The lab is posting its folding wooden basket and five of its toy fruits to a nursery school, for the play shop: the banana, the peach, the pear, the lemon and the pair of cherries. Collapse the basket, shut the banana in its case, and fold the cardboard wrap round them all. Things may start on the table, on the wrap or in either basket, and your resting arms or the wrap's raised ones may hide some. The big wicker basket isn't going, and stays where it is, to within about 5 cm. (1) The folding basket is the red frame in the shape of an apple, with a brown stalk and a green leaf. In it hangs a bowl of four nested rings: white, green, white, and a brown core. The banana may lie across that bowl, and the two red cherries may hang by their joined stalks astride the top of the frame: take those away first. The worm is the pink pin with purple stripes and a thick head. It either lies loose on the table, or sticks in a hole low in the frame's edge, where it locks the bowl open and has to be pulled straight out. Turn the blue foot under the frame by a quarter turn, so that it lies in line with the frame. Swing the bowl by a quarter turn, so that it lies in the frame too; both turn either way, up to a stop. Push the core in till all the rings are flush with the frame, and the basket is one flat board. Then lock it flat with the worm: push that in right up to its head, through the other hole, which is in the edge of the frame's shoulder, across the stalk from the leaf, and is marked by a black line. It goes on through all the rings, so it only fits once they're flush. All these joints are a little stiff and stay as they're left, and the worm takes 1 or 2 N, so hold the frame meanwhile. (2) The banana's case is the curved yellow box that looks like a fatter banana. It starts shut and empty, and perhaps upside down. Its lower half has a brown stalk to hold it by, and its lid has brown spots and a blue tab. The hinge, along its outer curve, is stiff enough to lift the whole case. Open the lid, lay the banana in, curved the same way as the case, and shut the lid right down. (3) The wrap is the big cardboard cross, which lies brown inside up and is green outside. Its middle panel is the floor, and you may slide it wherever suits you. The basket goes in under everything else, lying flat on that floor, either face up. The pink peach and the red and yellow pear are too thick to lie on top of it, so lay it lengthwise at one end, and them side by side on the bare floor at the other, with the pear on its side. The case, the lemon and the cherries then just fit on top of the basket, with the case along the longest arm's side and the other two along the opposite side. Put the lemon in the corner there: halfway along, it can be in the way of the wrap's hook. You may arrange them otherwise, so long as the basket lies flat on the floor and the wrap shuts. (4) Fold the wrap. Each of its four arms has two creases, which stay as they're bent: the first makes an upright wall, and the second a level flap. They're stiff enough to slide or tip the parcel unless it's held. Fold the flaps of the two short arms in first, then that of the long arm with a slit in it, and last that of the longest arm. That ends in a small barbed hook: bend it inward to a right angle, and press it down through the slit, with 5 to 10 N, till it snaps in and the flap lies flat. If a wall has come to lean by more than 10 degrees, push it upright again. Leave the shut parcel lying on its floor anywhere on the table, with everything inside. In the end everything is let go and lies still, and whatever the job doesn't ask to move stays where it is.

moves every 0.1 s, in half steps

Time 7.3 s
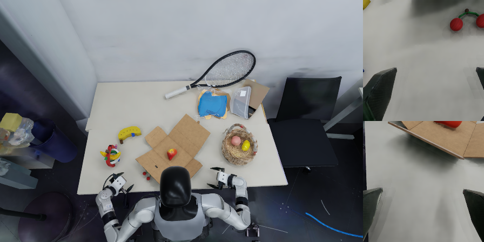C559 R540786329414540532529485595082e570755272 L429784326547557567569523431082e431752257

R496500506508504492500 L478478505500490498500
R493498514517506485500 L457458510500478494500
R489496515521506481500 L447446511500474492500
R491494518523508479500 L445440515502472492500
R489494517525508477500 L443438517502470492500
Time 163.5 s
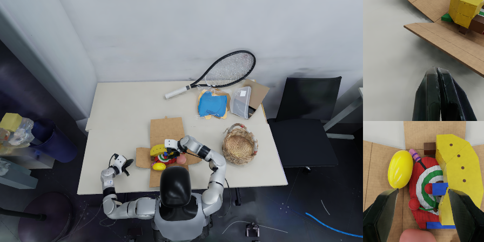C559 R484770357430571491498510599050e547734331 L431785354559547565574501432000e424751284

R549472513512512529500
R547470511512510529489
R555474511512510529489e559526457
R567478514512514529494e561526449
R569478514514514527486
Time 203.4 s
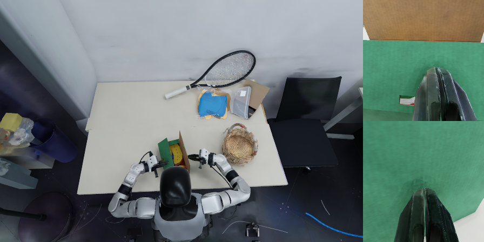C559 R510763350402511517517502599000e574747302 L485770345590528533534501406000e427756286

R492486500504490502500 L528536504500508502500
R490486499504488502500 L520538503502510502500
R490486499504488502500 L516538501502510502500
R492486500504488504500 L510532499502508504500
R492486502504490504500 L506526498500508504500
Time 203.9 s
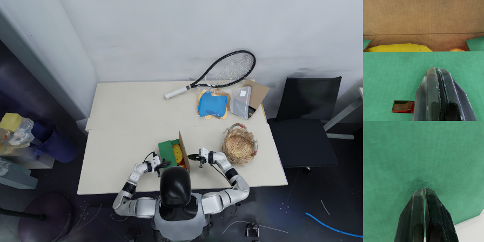C559 R510763350401512510510502599000e573747304 L488775346592526528529502404000e431760289

R492486502504490504500 L504520496498508504500
R492486502504490502500 L504518496498508504500
R492486502504492502500 L502502496498506506500
R492486502504494502500 L502488496496504506500
R492486502504496504500 L474484502496502506500
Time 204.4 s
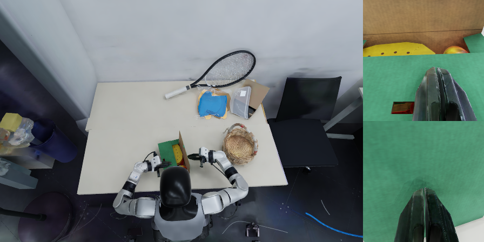C559 R510763350401512506506502600000e572747305 L488776345592529525525501403000e430759290

R492486502504498504500 L445480511
R492486502504498504500 L443478515
R492488502 L439486518
R494490502 L433492518
R496492502 L443494517
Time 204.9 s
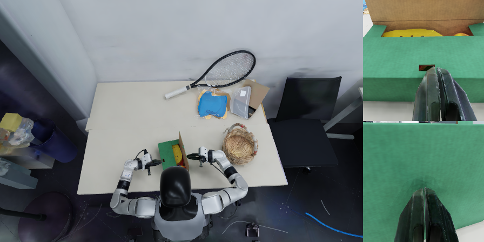C559 R509762350401511505505501600000e571748306 L474775348592530524526499403000e428757290

R498494502 L469522512
L492550508
L500546506
R482496495500498500500 L512526503
R462494492500494500500 L524504505
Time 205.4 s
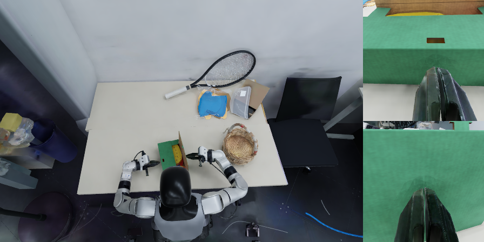C559 R507761350401510504504500600000e571748307 L472783349592529525526500404000e431760292

R453502487500492498500 L524496505
R453514485498490498500 L518494503
R455526483498490496500 L514494501
R457532485498490496500 L512494501
R465540488498490496500 L512494501
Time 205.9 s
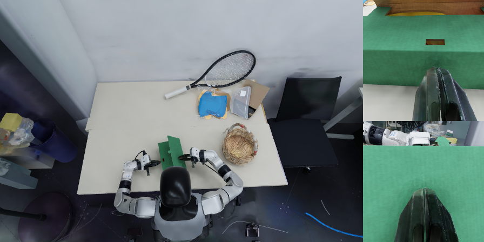C559 R497763347401510498498499600000e567751310 L473783349592530526527500404000e431760292

R469544488498490496500 L512494501
R477546491498490494500 L510494501
R480546491498490494500 L506496500
R486544493498490494500 L504496500
R490540493498492494500
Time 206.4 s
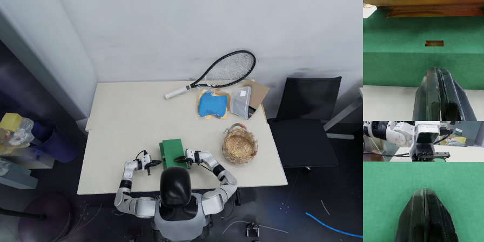C559 R491769346401510491491500600000e561755313 L474782349592530525525501403000e431760292

R496530494498492494500
R500520494498490494500
R502508494496492494500 L490476497
R502500494496496494500 L478454495500498502500
R498494496496498492500 L480440497498490508500
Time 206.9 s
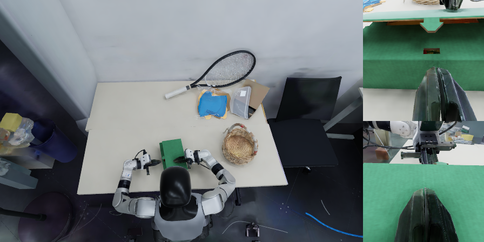C559 R491770346402513486486500599000e560754314 L473778348592531524525502403000e429758291

R496486498498500492500 L488442501495484514500
R486484505501500480500 L500442502493482516500
R479488509502502470500 L502446504493482516500
R480496507502500472500 L500460504495484512500
R482504505500502470500 L498480504496490506500
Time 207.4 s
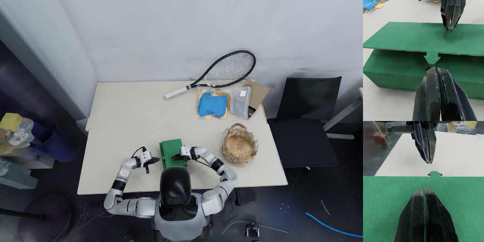C559 R487766348405527487487499599000e561749318 L473767348586541531533502406000e424749289

R483506509502502470500 L494494504498494502500
R485504509502502470500 L490500505
R494508506499502478500 L490498505
R494508504499502482500 L490498505
R492506506501502482500 L490498505
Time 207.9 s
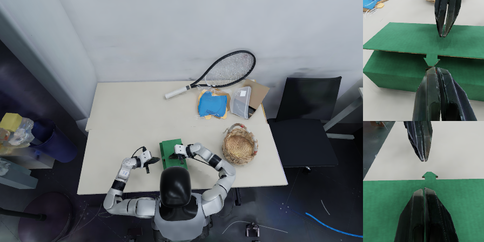C559 R484766349411543489487500599000e558744323 L473766348585542531534501406000e423749289

R489502509501502480500 L492500506
R490502507501502478500 L494502504
R492504508501502480500 L496502502
R496506504501502488500
R500506502498502494500
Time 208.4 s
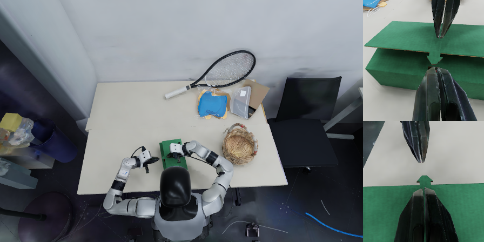C559 R482765351416553490488500599000e555740326 L472766349585542532535501406000e423748289

R502506502
R500504502
hold
hold
hold
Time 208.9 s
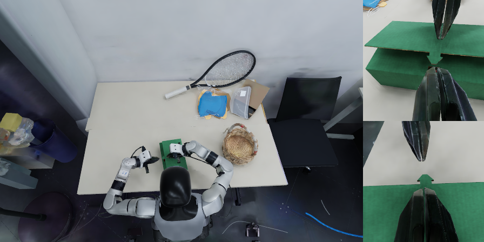C559 R482766350417554490488501599000e555740326 L472766349585542532535501406000e423748289

hold
hold
hold
hold
L518502507500502498500
L535504516502504498500
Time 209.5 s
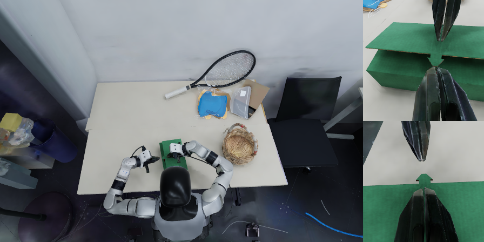C559 R482766351417554490488501599000e555740326 L474766350585541533535502406000e424749289

L533514512
L518526503
L506526498
L506522498
L510520501
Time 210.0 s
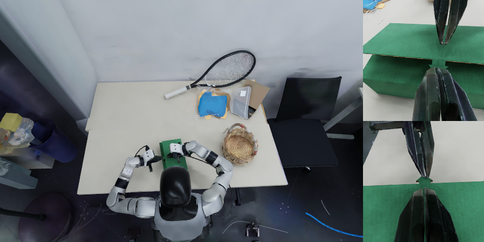C559 R482766351417554490488501599000e555740326 L477769351585541532534502406000e425752292

L514520501
L512514501
L508506498
L496500496
L490496495
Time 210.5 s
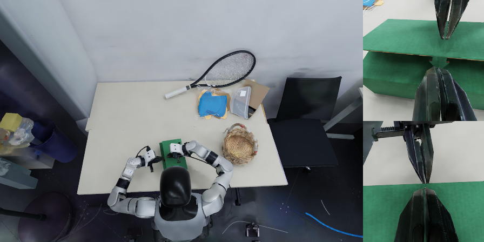C559 R482766351417554490488501599000e555740326 L477772351585542532535502406000e426753292

L486494495
L486490495
L486492495
L486492495
L488492497
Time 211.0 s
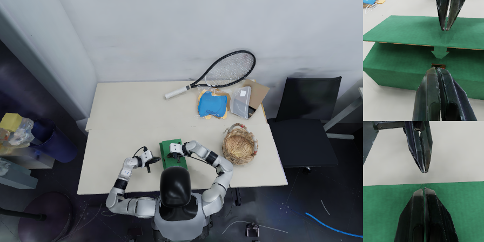C559 R482766351417554490488501599000e555740326 L473771350585542532535502406000e425751290

L494492498
L500494498
L502496498
L502498498
L504496498
L502498498
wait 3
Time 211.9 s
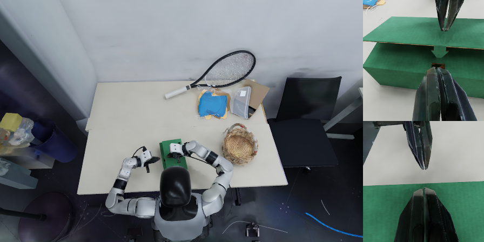C559 R482766351417554490488501599000e555740326 L473770350585541532534502406000e425751290

hold
R500514504502504498500 L492500498500502500515
R499526510502508498500 L482500497498502500515
R498534506502508498500 L472500496500500500526
R496536502 L470500496500498500517
R496534500 L480498499500500500508
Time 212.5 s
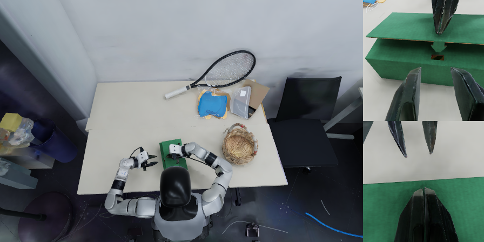C559 R481770352417555494492499600000e554742326 L469771349586541531533501406029e424750289

R496534500 L492498502
R500532500
R502530498
R502530498
R502530498
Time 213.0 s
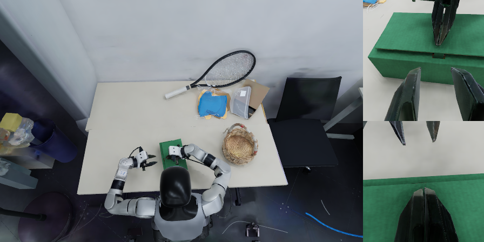C559 R480775352416554494492498600000e553745325 L468770349586541531533501406030e424750289

R504524498
R506522496
R508522496494502496500
R508522496494502496500
R508522496494502496500
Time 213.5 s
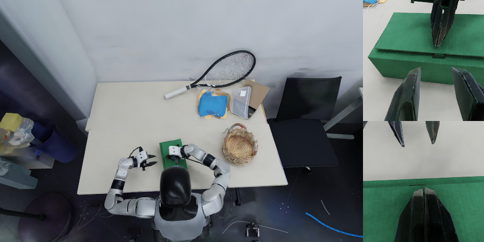C559 R479775352415553494491497600000e553745325 L468770349586541531533501406030e424750289

R508522494494502494500
R508522494494502494500
R508522494494502494500
R510492497496502494514
R512466495494502494506
R532448498494502496512
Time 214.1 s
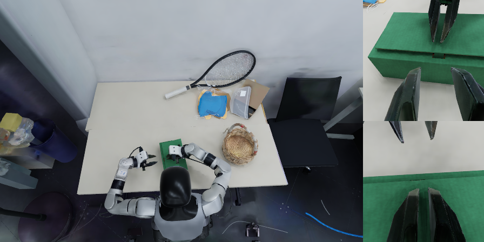C559 R482773353418556494493499600008e554743326 L468770349586541531533501406030e424750289

R540438502498500504508
R542446502500498504506
R522466499
R518472499498498502516
R522474501498498502516
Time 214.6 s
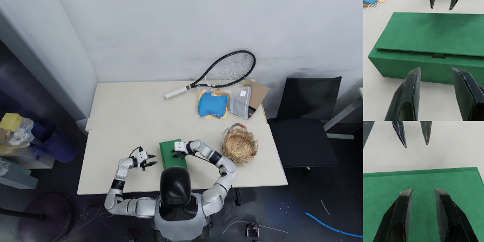C559 R489765354417556494492500600025e559738325 L468770349586541531533501406030e424750289

R526474502500500502509
R520476501
R516478501
R514484501
R514484501
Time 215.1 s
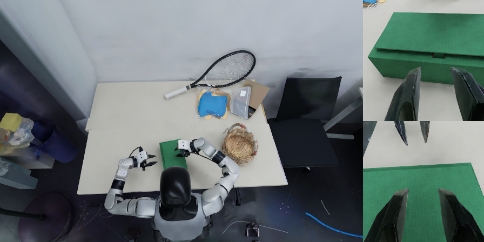C559 R493762354418556494492500600029e562736324 L468770349586541531533501406030e424750289

R514482503
R514482503
R510484503
R506488502
R504492502
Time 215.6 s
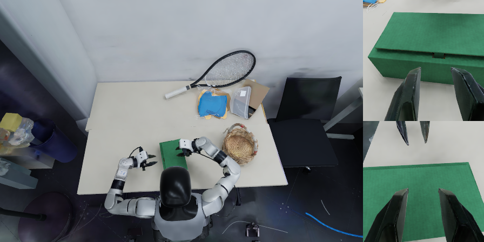C559 R495760354417556494492500600029e563735323 L468770349586541531533501406030e424750289

R502494502
R502494502
R502494502
R502496502
hold
hold
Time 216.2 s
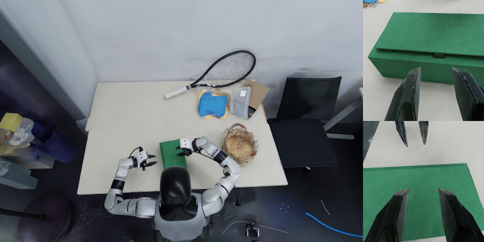C559 R495759355417555494492499600029e563735323 L468770349586541531533501406030e424750289

hold
hold
R478518495498500500490
R456536491498498502490
R441552487498498500484
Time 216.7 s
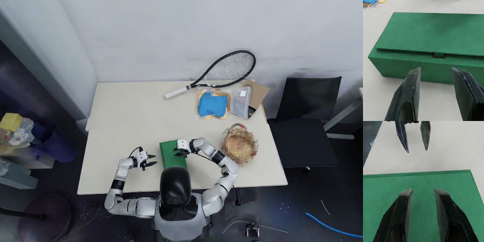C559 R490761353416553492491500600018e560737324 L468770349586541531533501406030e424750289

R445558487498500498489
R464542492500500496494
R472540494500500496490
R472540494500500498491
R471538490
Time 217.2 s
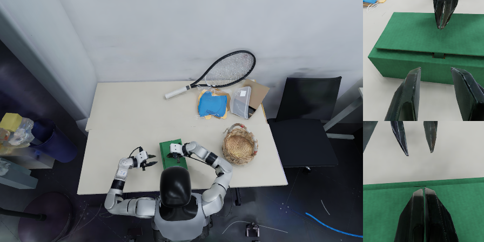C559 R481769352416553492491501600000e555742326 L468770349586541531533501406030e424750289

R484528495
R492526496
R496528496
R496528494
R496526494
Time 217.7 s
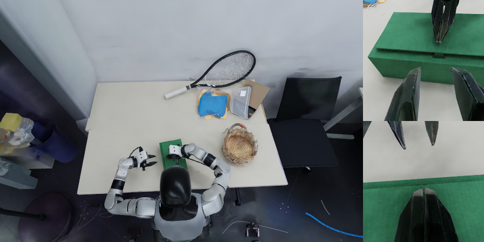C559 R480774352416553493492501600000e553745325 L468770349586541531533501406030e424750289

R496524494
R496520494
R496522494
R498528492
R498528492496498494500
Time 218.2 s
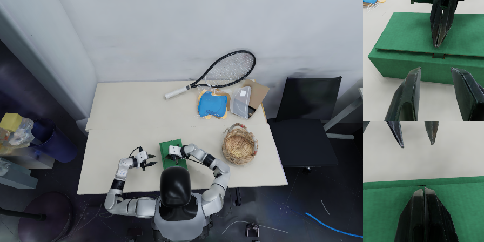C559 R479775352414551493491499600000e552746325 L468770349586541531533501406030e424750289

R500526492496500494500
R503526490496500492500
R503516490
R503516490
R503518490
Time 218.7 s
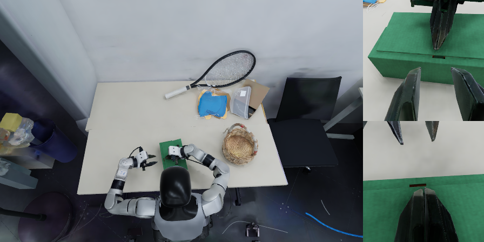C559 R479776352415552493492499600000e552746325 L468770349586541531533501406030e424750289

R502516492
R502516492
R502516492
R502516492
R502516492
R502516492
R502516492
R502516492
R502516492
R504486494496500496514
R504458494496498496505
R530434500496500498511
R550414509500498504508
